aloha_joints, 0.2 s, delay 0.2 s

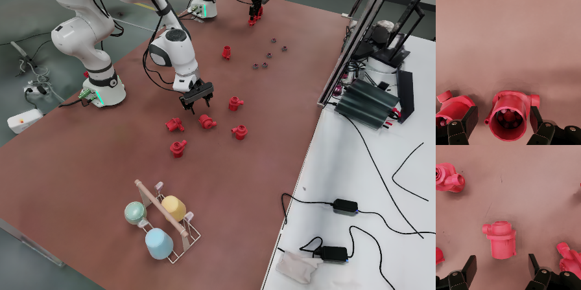R joints -4 3 11 -150 15 166 30, 484 -458 108, 23 9 -97, -57 -79 -21, 72. L joints -11 1 25 -166 14 167 8, 337 620 57, 1 7 -100, -10 -99 -7, 67. Camera 853 -1126 859, -22 56 -80, 89 44 6
[-0.190, 0.015, 0.442, -2.892, 0.246, 2.915, 0.146, 0.78, -0.076, 0.060, 0.200, -2.626, 0.258, 2.894, 0.531, 0.84]

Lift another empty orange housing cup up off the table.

[-0.199, -0.171, 0.417, -2.859, 0.311, 2.701, 0.053, 0.68, -0.061, 0.216, 0.196, -2.579, 0.243, 3.004, 0.541, 0.84]
